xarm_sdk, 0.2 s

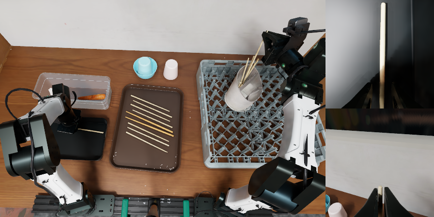R 493 -333 408, 93 37 -10, 36 -93 -4, 5. L 308 367 17, 1 13 -99, 99 -12 -1, 19. Camera 8 -4 869, 43 -2 -90, 2 -100 3
right.set_servo_cartesian([493.4, -332.6, 408.4, -160.2, -83.9, 1.7])
right.set_gripper_position(49)
left.set_servo_cartesian([307.9, 366.8, 17.4, -179.5, -7.5, 82.8])
left.set_gripper_position(176)

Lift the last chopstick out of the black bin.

right.set_servo_cartesian([479.8, -333.1, 366.0, -162.5, -84.1, 4.1])
right.set_gripper_position(0)
left.set_servo_cartesian([305.1, 364.8, 12.4, -178.5, -7.2, 82.7])
left.set_gripper_position(181)
